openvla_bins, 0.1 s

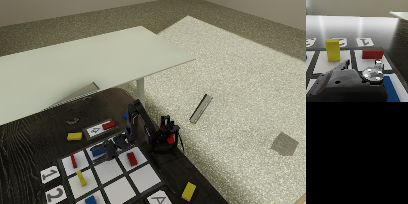R -224 209 770, -88 46 -12, -41 -63 66, 45. Camera 703, 0 -77 -64

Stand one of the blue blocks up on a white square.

129 126 130 130 132 129 102
